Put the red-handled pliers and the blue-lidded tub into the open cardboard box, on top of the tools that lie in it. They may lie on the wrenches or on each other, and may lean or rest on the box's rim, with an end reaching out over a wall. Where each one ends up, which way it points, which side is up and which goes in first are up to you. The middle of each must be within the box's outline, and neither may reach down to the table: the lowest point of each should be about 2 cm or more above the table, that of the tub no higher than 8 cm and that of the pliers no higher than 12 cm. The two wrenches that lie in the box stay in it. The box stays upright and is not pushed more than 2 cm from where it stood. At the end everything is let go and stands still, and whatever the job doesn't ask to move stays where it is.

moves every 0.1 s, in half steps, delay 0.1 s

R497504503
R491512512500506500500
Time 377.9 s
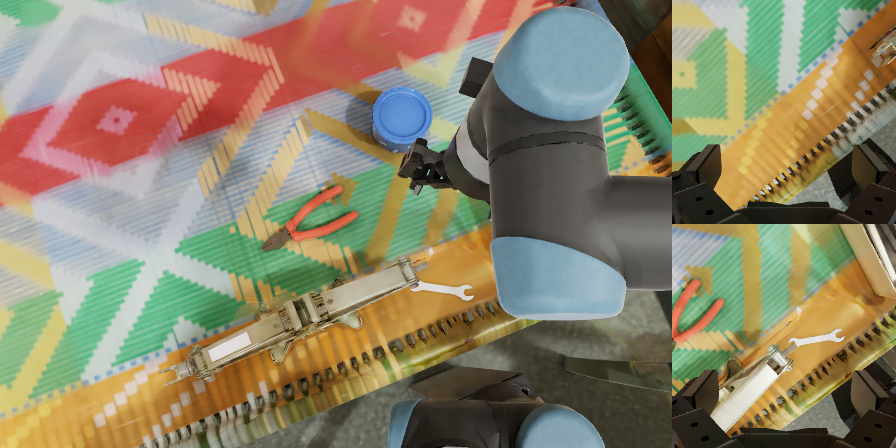C576 R536649295499600499594501466085 L399649242502600499593498464085

R478526524500510500500
R466544534498516499500
R452562542498520499500
R440576546498526499500
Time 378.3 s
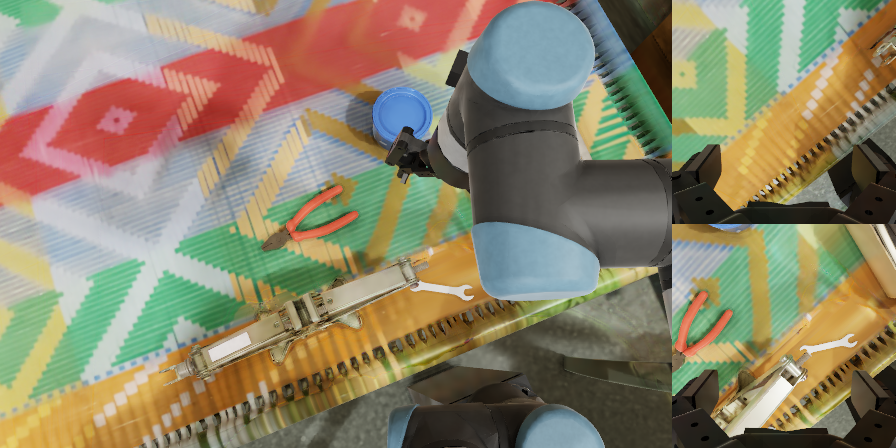C576 R531655301499600499591500458085 L399649242502600499593498464085

R428588544498530499500
R418600538498532499500
R408608530498532499500
R403616520499534497500
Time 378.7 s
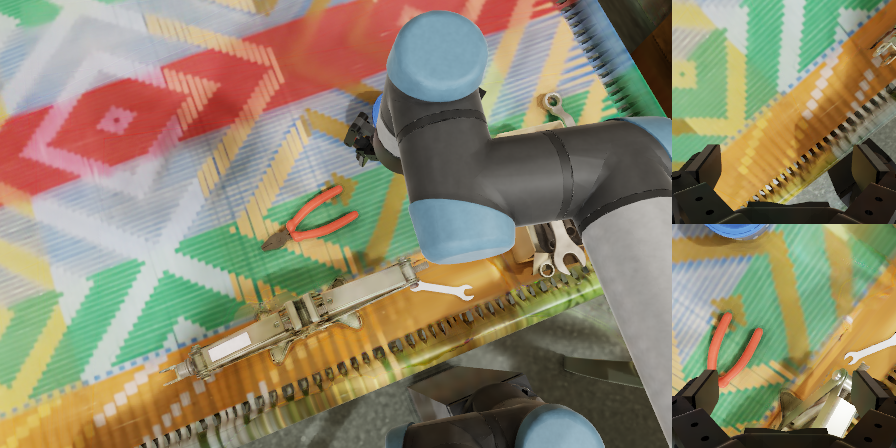C576 R517672310499600500580500441085 L399649242502600499593498464085

R402620506499534497500
R402622494499534497500
R406618482500532500500
R412612474498530499500
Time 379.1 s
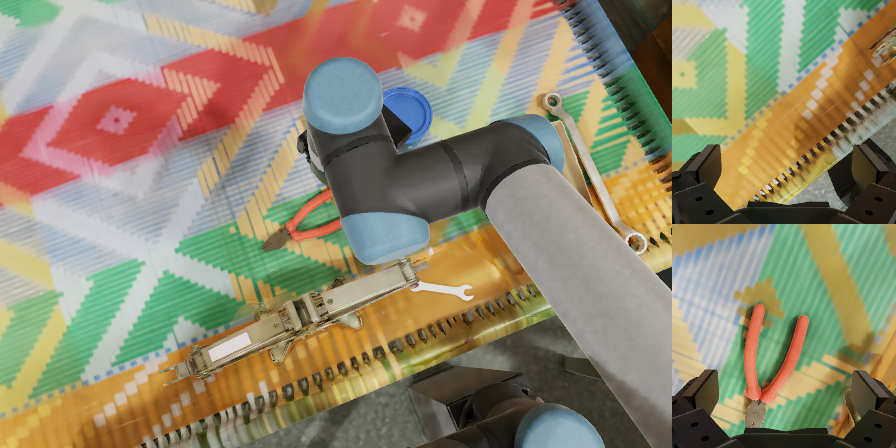C576 R498693310500600500566500425085 L399649242502600499593498464085

R423604465498528499500
R435592463498524499500
R449576464500520500500
R464558470498514499500
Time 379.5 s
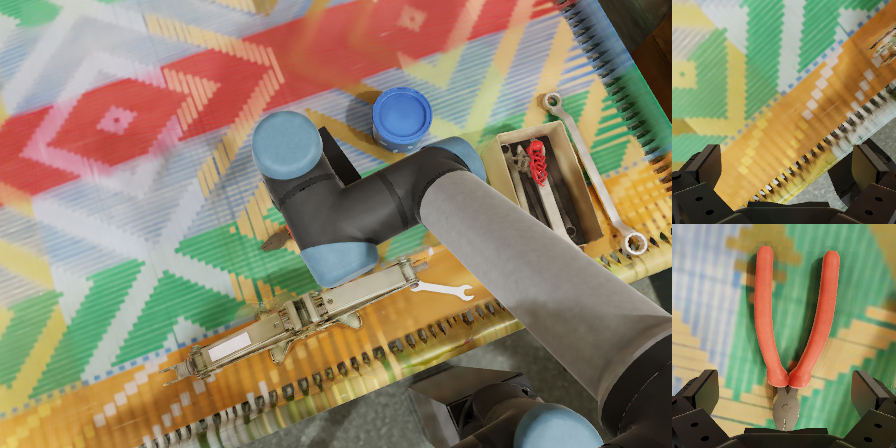C576 R485709305500600500553501415085 L399649242502600499593498464085

R479538477498510499500
R492520486
R499510491
R502506494
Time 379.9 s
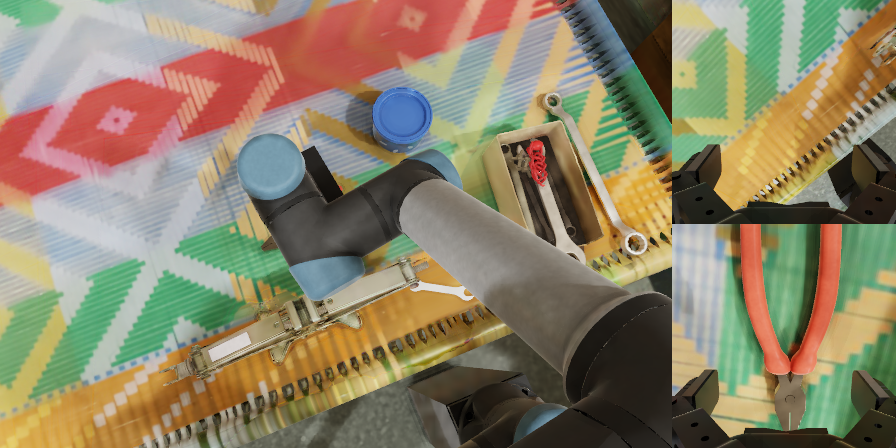C576 R482713303500600500549501413085 L399649242502600499593498464085

R502506494
R502506494
R502506494
R501504496
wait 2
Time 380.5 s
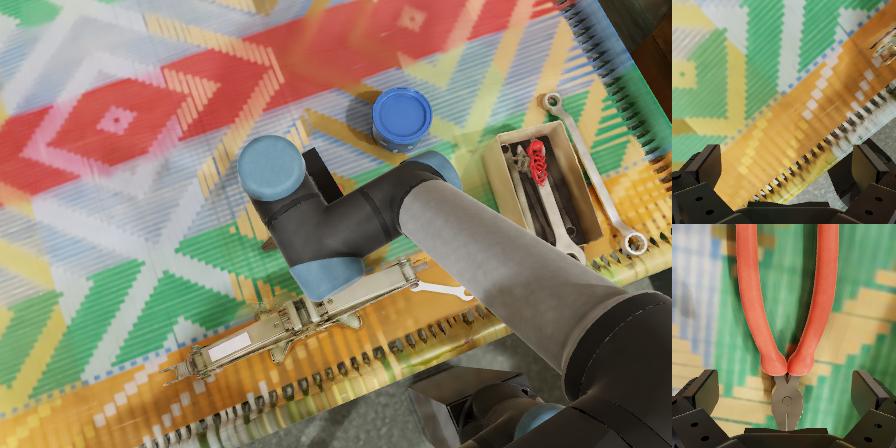C576 R483714303500600500549500413085 L399649242502600499593498464085

hold
R501506498500500500475
R503512499500498500475
R503516499500498500476
R500516500500500500491
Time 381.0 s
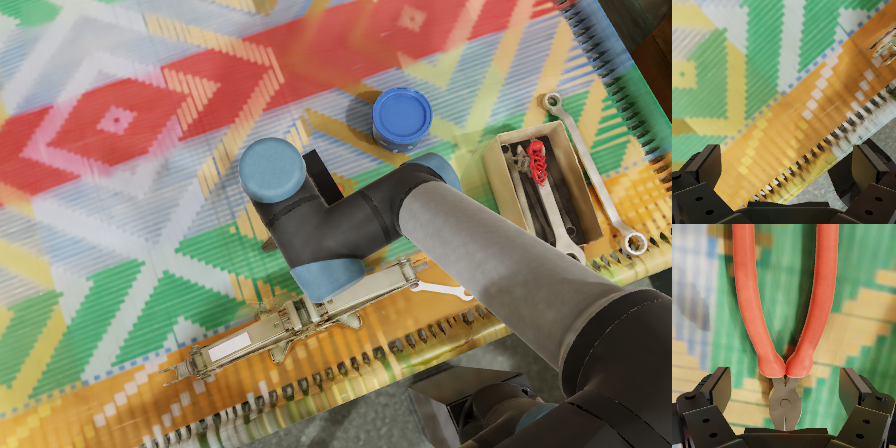C576 R483716302500600500550500413060 L399649242502600499593498464085

R500518500
R500520500
R502518501
R500516500
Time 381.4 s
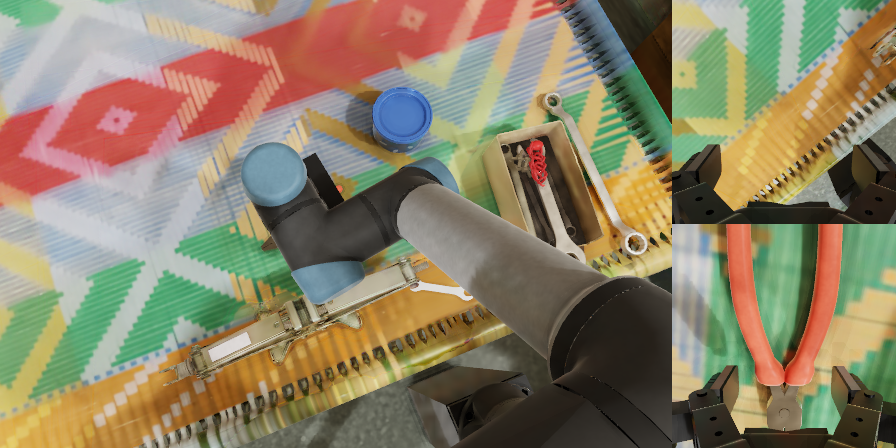C576 R483719302500600500549500413060 L399649242502600499593498464085

R500512500
R500510500
R502506501
R502502501500500500460
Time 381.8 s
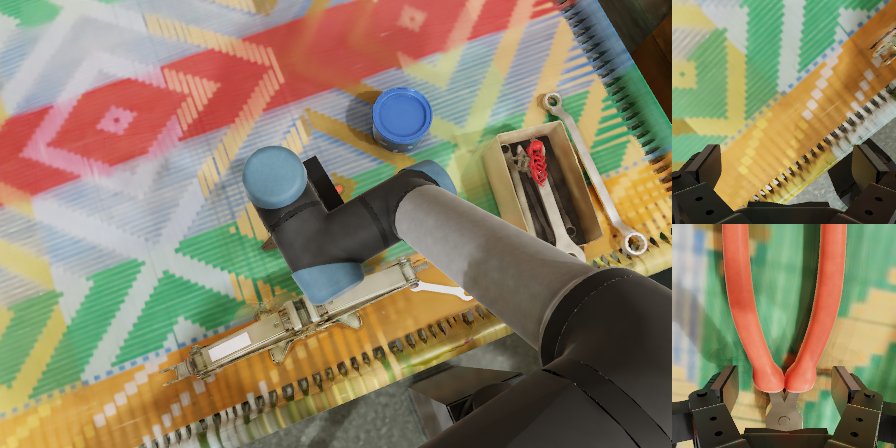C576 R483721302500600500549500413060 L399649242502600499593498464085

R502498501500500500460
R499494502500500500460
R499492502500500500460
R499490502500500500460
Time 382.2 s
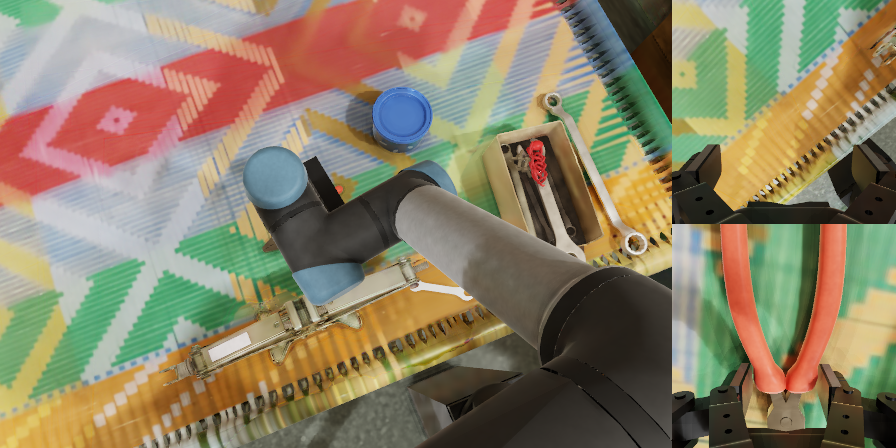C576 R483721302500600499549499413042 L399649242502600499593498464085

R499488504502500501460
R498484506502500501460
R498484506
R499474504
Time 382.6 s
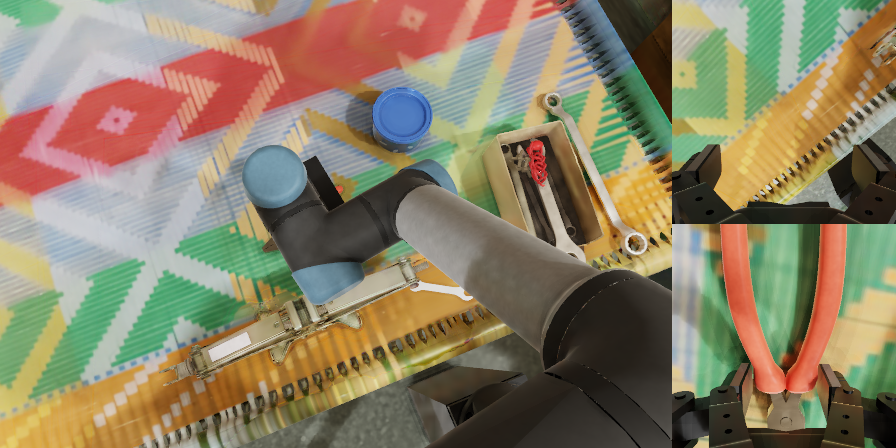C576 R483720302500600499549499413042 L399649242502600499593498464085

R498466506
R498464506
R498478506
R498488506
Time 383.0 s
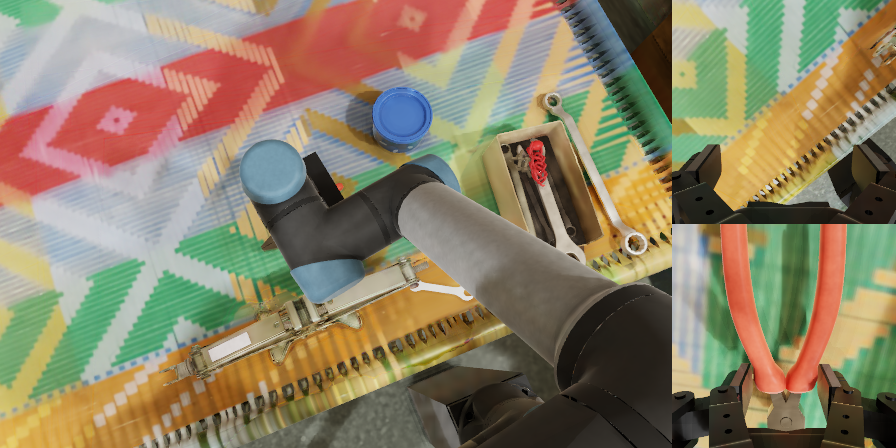C576 R483716302500600499549499413042 L399649242502600499593498464085

R498492506
R498492506
R498492506
R499494504
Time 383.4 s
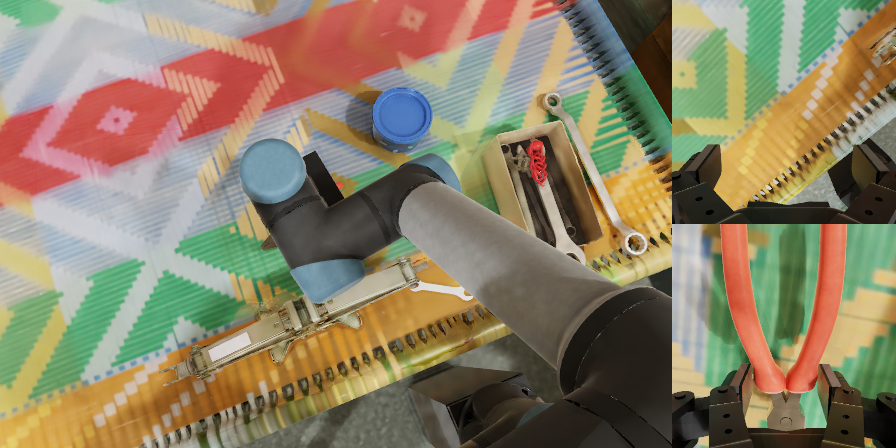C576 R483715302500600499549499413042 L399649242502600499593498464085

R499496502
hold
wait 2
R512488513
R543462539495504502490
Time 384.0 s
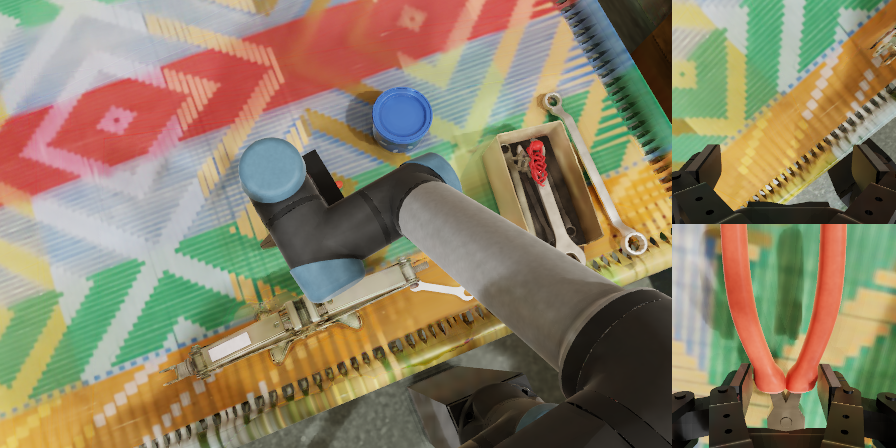C576 R483715303500600500549500413042 L399649242502600499593498464085

R585424570488508504490
R619396582484510509490
R632384574485512512490
R622396556489510513490
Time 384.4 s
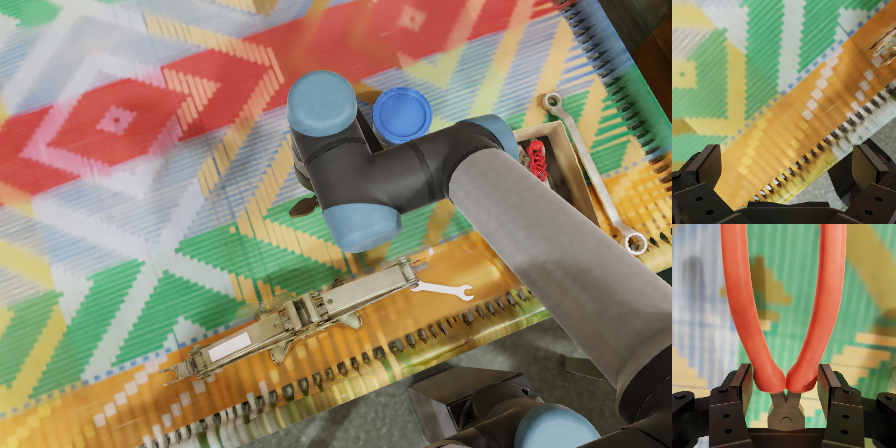C576 R502698316495599491544494411042 L399649242502600499593498464085

R584428533493508508490
R538466514
R508492503
hold
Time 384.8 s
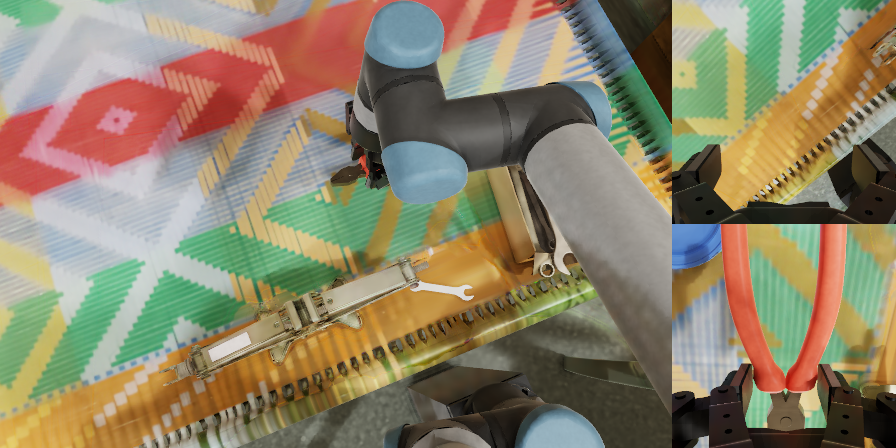C576 R513689320492599488541493409042 L399649242502600499593498464085

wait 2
R514500503499500502490
R548498514495504507490
R597494525493510512490
R640490530491514518490
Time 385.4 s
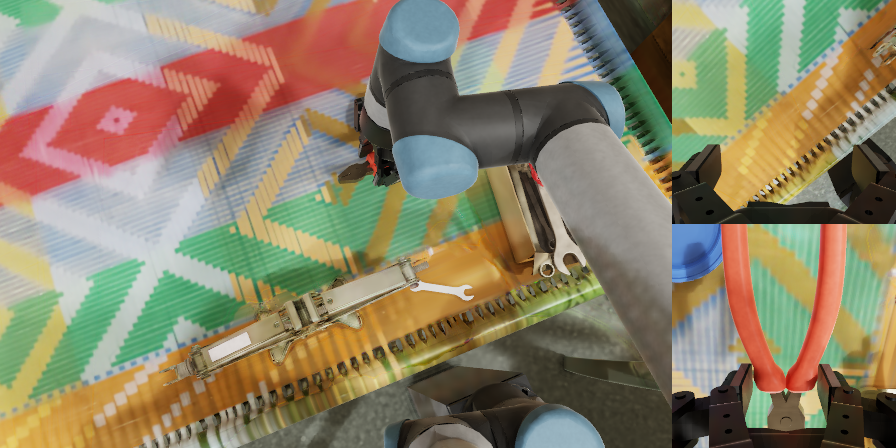C576 R521689322488598486540492408042 L399649242502600499593498464085

R669486526494518523490
R680484515495520526490
R676480503500520528490
R654482493504518525490
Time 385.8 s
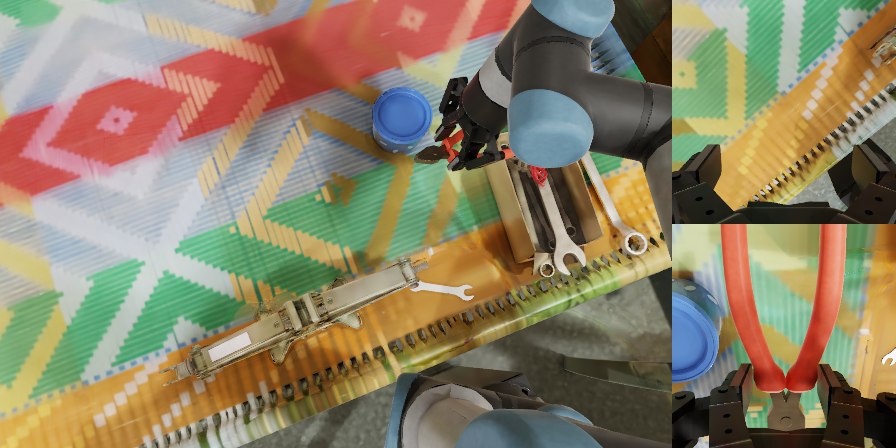C576 R552685326471595486529495405042 L399649242502600499593498464085

R622484487505516521490
R577490488503510514490
R534496493502504507490
R507500498
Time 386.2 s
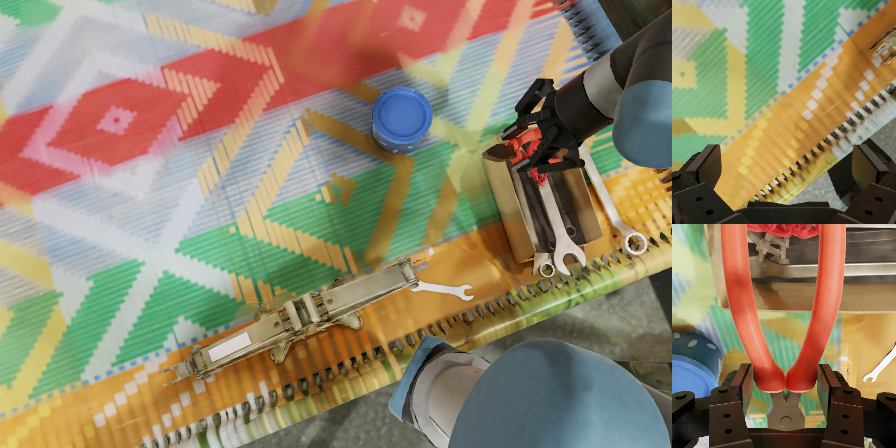C576 R569683324461592491523500403042 L399649242502600499593498464085

hold
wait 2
R496510505
R493518508
R494524511
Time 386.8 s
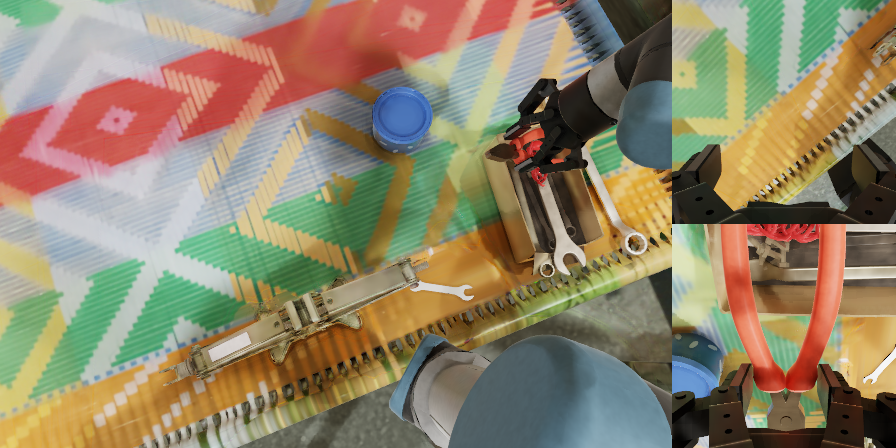C576 R569684325461592491523500403042 L399649242502600499593498464085

R495524507
R499528504
R500532500
R502534501
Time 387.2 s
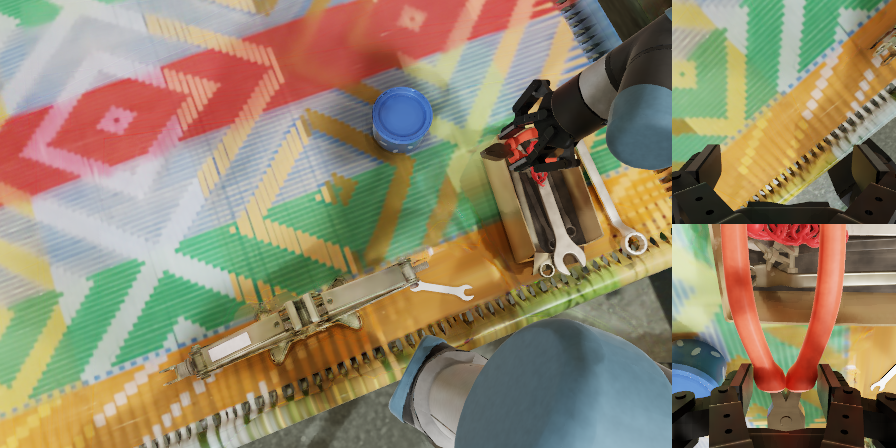C576 R569688326461592491523500403042 L399649242502600499593498464085

R503534499
R503534499
R504534500
R504526500
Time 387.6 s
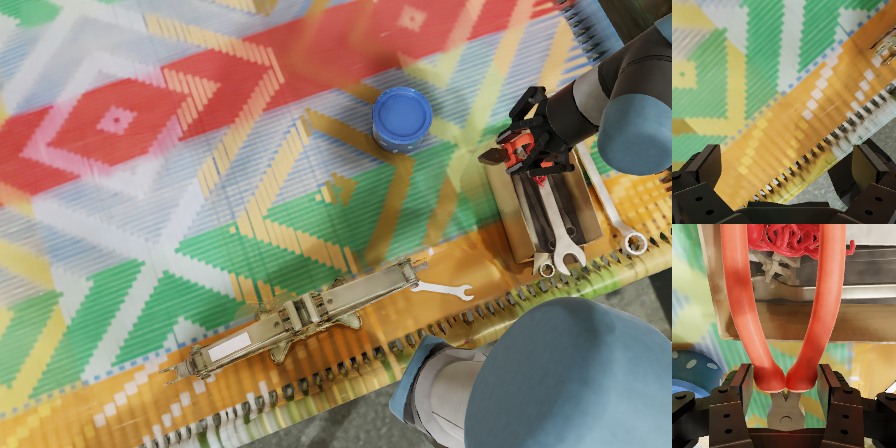C576 R569693326461592491523500403042 L399649242502600499593498464085

R503520499
R501514496
R501512498
R501510498498498499518
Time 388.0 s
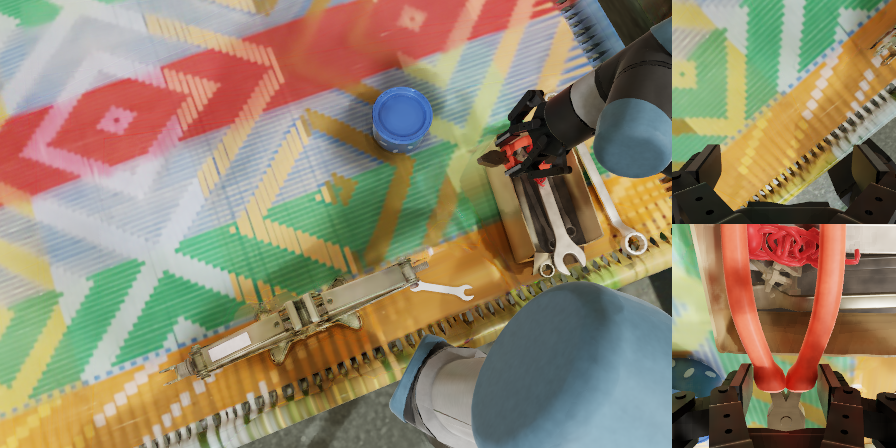C576 R570695326461592491523500403042 L399649242502600499593498464085

R499508497498498499518
R499506497498500499518
R501504498499500502513
R501504498
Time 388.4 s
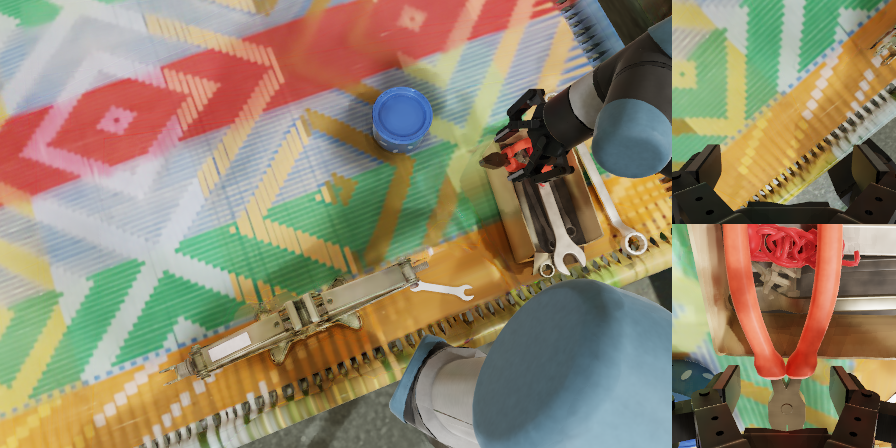C576 R570696326461592491523500403060 L399649242502600499593498464085

R501504498
R498498499
R498492499
R500480500
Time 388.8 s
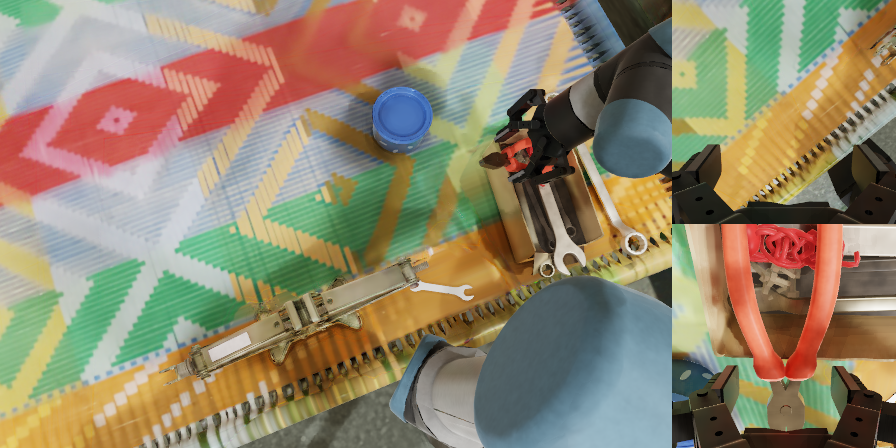C576 R570696326461591490523500403060 L399649242502600499593498464085

R500470500
R502464501
R502472501
R501472503
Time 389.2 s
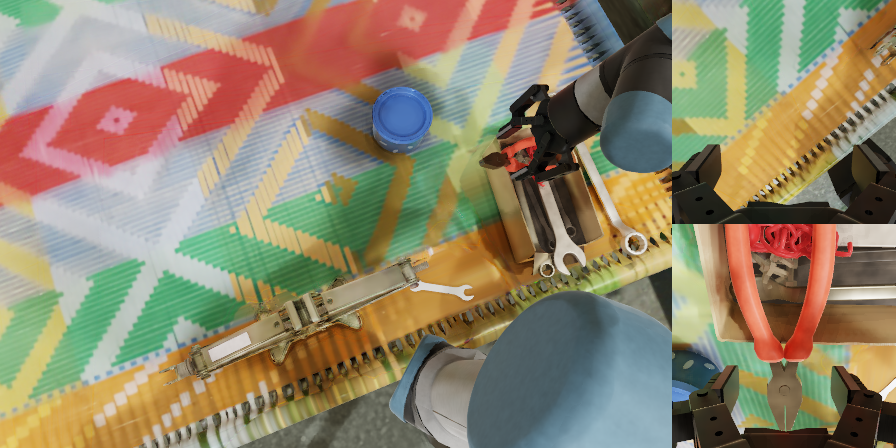C576 R570691326461591490523499403060 L399649242502600499593498464085

R501468503
R501462503
R502470501
R502470501
